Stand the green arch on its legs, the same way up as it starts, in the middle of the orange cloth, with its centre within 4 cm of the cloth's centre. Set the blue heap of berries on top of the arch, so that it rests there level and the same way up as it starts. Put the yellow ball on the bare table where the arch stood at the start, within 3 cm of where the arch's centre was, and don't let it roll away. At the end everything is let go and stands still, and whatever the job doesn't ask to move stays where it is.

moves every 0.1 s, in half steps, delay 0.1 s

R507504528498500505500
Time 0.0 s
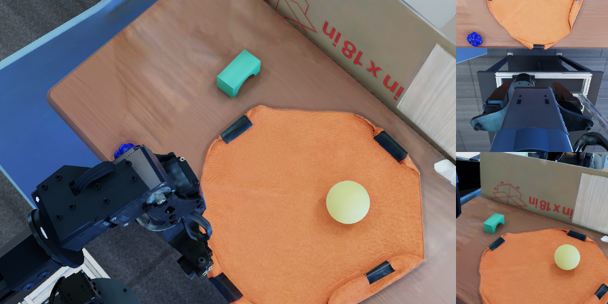C567 R493646286504600502431501573056

R516506559497498508500
R523518600497490508500
R529526629499486503500
R527538643497478504500
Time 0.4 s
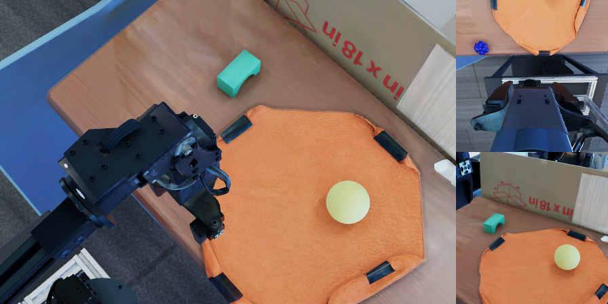C567 R495647295501600501434500575056

R524546647497474504500
R523558643497472504500
R523564640497470504500
R523574636496468502500
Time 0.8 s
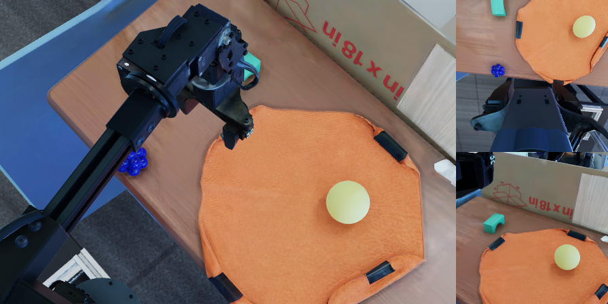C567 R502655324501600501423500564056

R523582631496466502500
R520592615496470502500
R518600603497476504500
R507596563496484504500
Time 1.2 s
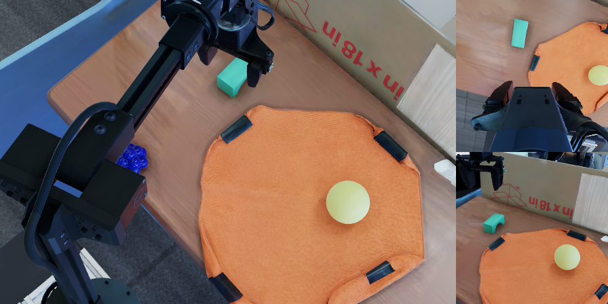C567 R506667345501600501413501549056

R502590535495494503500
R500568513
R499552507
R499532503
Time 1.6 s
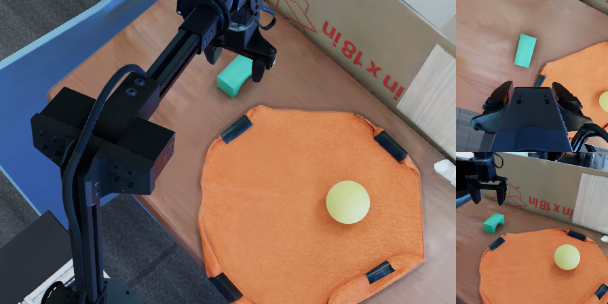C567 R508682355500600500410500543056

R499516503
R500508504
R500506504
R500508504
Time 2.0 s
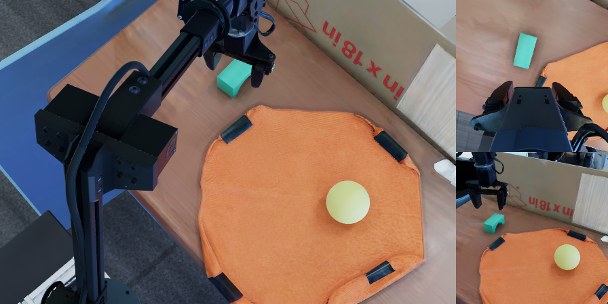C567 R507684355500600499410500543056

R501504502
R501504502
hold
hold
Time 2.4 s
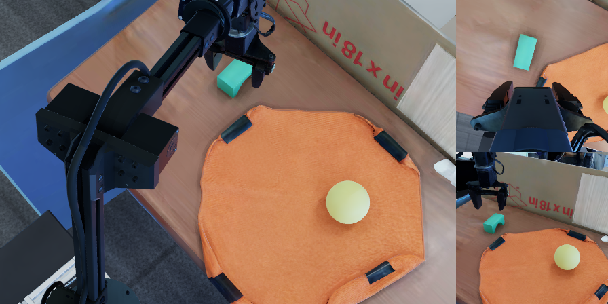C567 R508685355500600499410500543056

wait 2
R501502506502504499500
R502502513502508499500
R501504515502508499500
R501504511500506500500
R501502511502508499500
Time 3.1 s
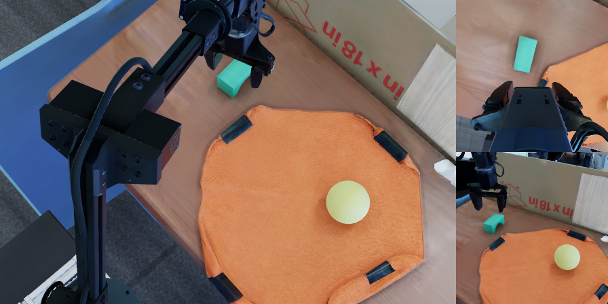C567 R508686356500600499411500546056

R501506511502510499500
R499508512500508500500
R499508512500508500500
R499508512500510500500
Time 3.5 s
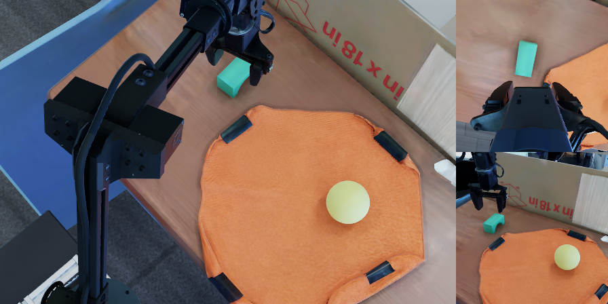C567 R508687358500600499413500550056

R499508512501510502500
R501510511501510502500
R501510511500510500500
R501508511500508500500
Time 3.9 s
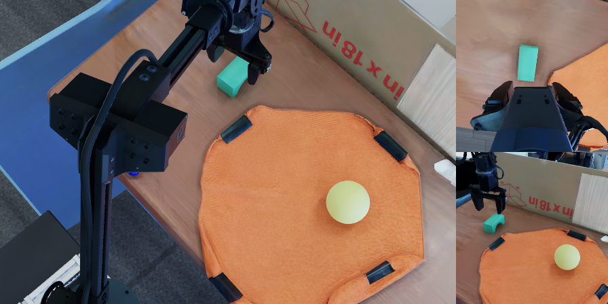C567 R507690360499600499418500557056

R501508511502506499500
R500510509502506499500
R499510507500506500500
R499510507500506500500
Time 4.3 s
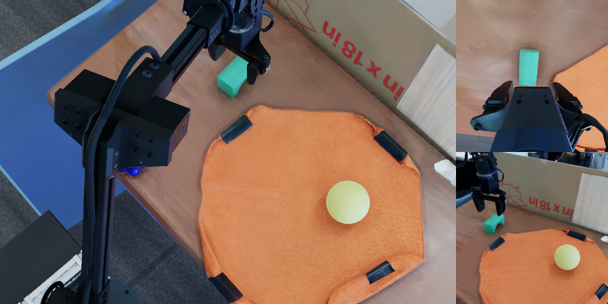C567 R508692361499600500420500561056

R499512507500506500500
R501510506
R500512504
R498512501500502500500
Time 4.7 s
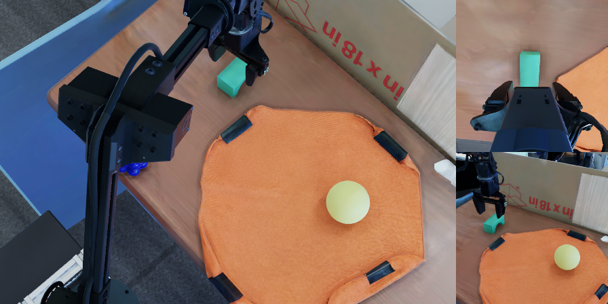C567 R507694362499600499422500563056

R498514496
R499512498498502501500
R499512498
R499514498
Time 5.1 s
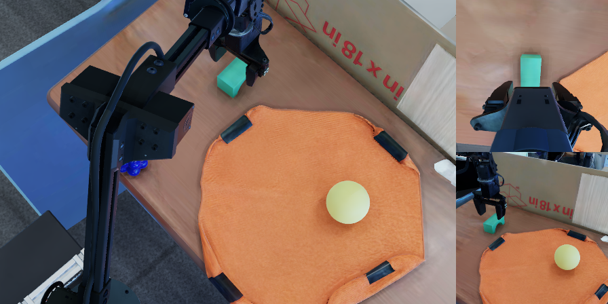C567 R508696363500600500423500563056

R500514500
R499516498
R499514498
R499514498
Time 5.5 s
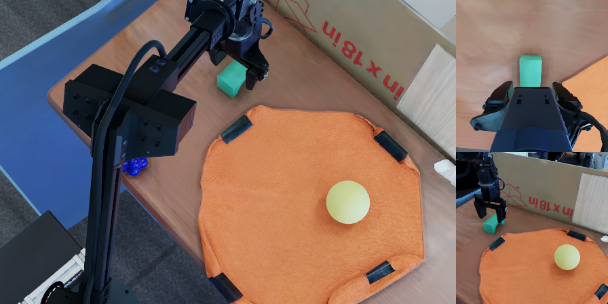C567 R508698363500600500423500563056

R498514501
R500516500
R499514498
R498514496
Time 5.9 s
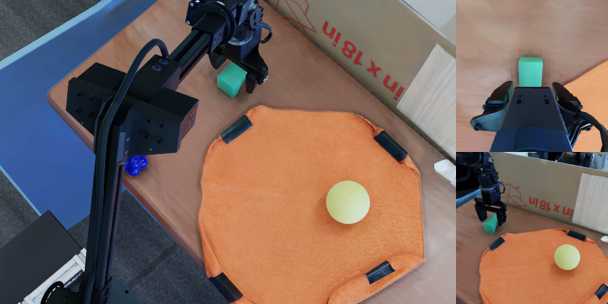C567 R508701363500600500423500564056

R497514499
R500514500
R500514500
R500514500
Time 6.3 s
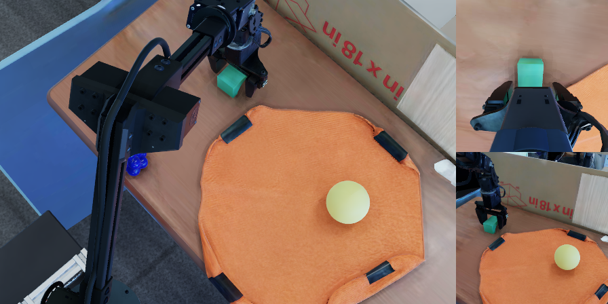C567 R508703363500600500423500564056

R499514498
R499514498
R499512498
R499512498
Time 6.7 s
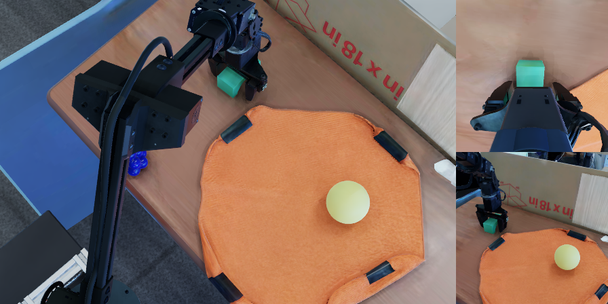C567 R508706363500600500423500564056

R500514500
R499516498
R500500500
R500500500
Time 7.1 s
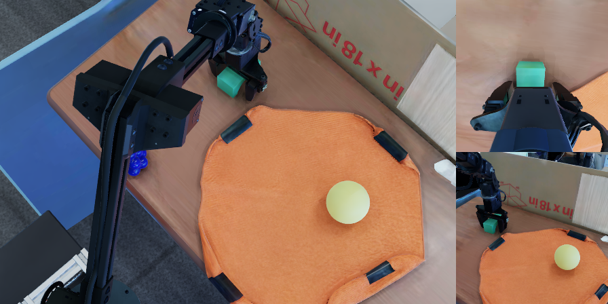C567 R508706363500600501423499564056

R499502498
R499502498
R499502498
R504490503
R505478506
R504486503497500499464
R503492501497502499464
R502496499497502499477
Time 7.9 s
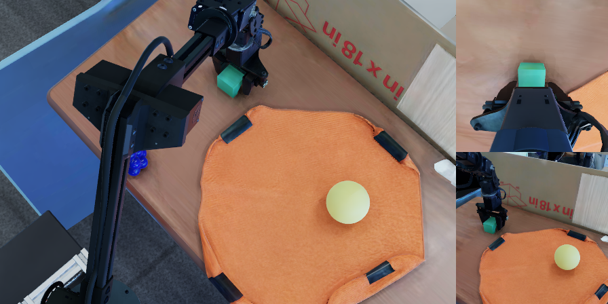C567 R508705364500600501423499564043

R499496498498500501491
R502496499500500500491
R502496499499500498491
hold
hold
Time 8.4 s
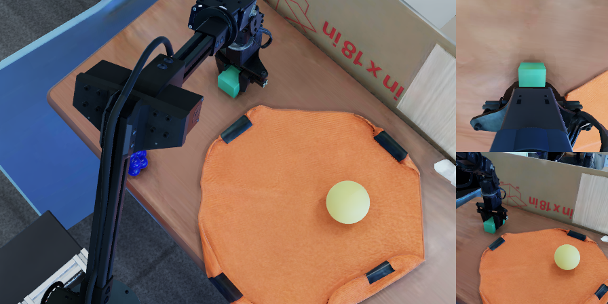C567 R508705364500600500424499565030

hold
hold
R504468507507500496490
R508438512515500495490
R521436461507500496490
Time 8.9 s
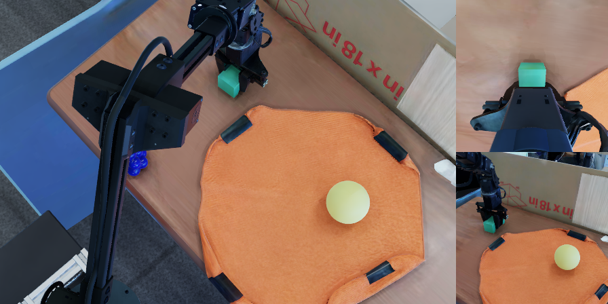C567 R508704364500600500424500565030

R532450408498502501490
R544472373495504503490
R562486359496508502490
R563498359500510500490
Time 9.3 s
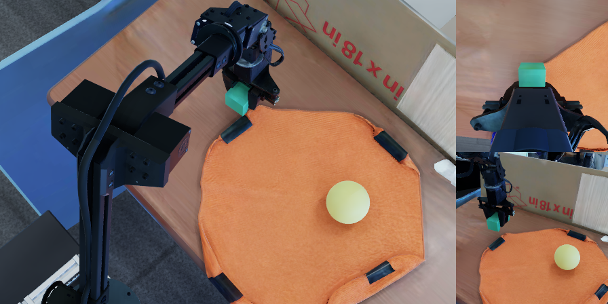C567 R511695352500600501422500562030

R562506361501510497490
R554510376501510497490
R547512393504512498490
R534524420502510499490
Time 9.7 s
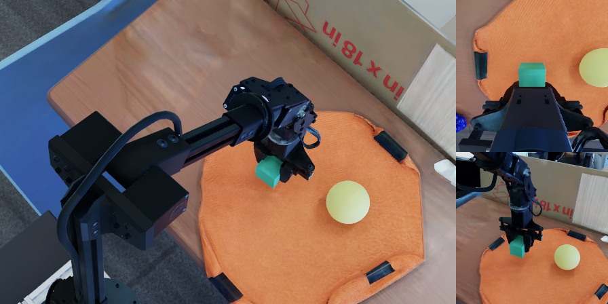C567 R521696324499600499423500564030

R524532441500508500490
R513534469
R506532486
R501526493501504502490
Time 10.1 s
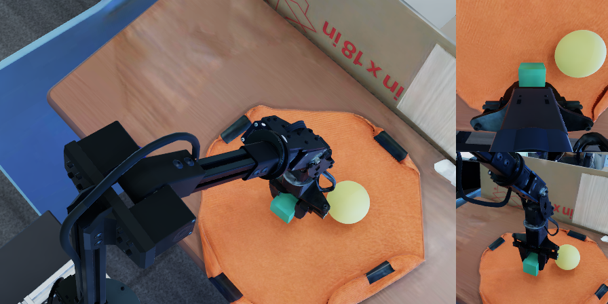C567 R525701315500600500425500566030

R504520494
R504512494
R502508495
R503504496
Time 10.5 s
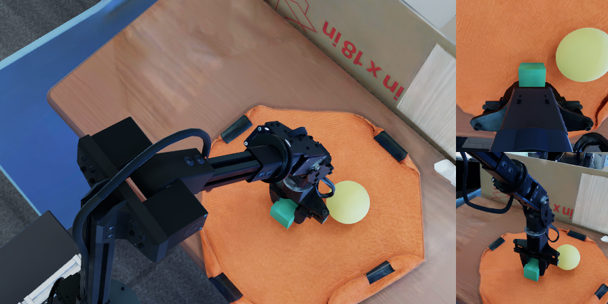C567 R525704315499600499425500566030

R503504496
R503504496
R503504496
hold
hold
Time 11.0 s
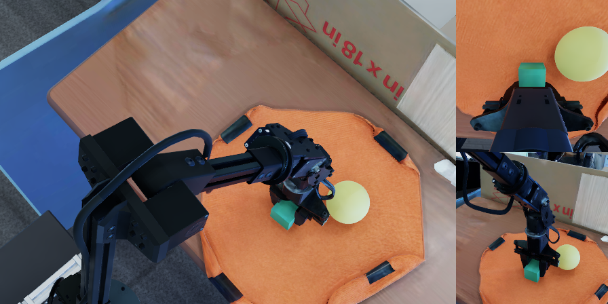C567 R526704314500600499425500566030

hold
hold
hold
R500500500500500500515
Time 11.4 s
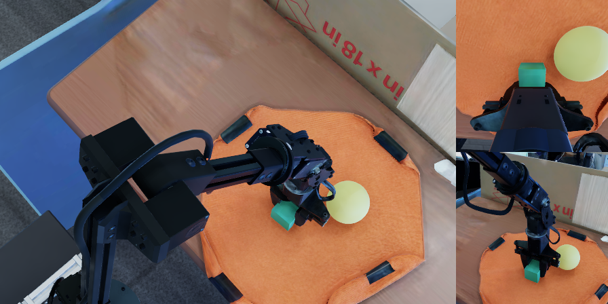C567 R526704314500600500425500567030

R501498502500500500515
R500500500500500500511
hold
hold
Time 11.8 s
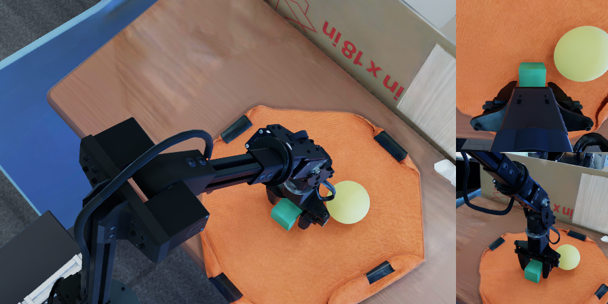C567 R526704314500600500425500567043

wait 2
R508474507505500493500
R516448510511500486500
R512428505505498493500
R506416499496498502500
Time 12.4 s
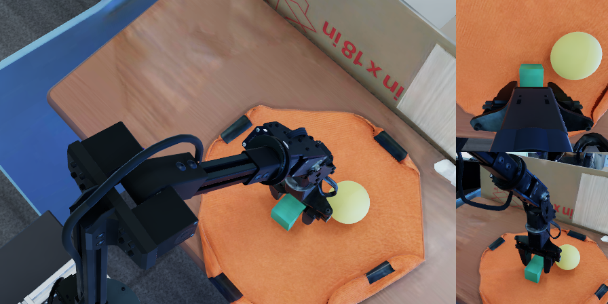C567 R527700315503600502425501566044

R532418497494492505512
R560422499496486502512
R574456496496484502507
R577488493496484502500
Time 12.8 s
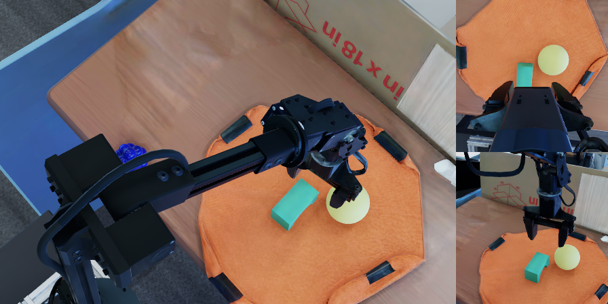C567 R534684316501600502420500560055

R555520493496492502500
R535534494498498501500
R511536495
R499534494496500502500
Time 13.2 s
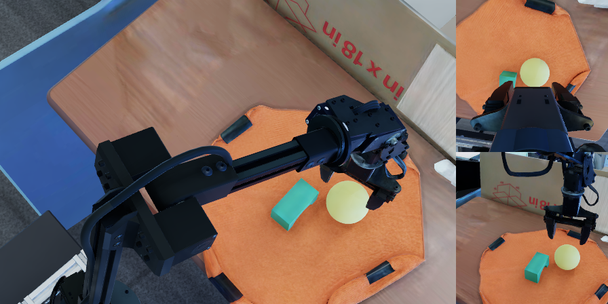C567 R543687315500600500417499555055

R496518496
R498506496
hold
hold
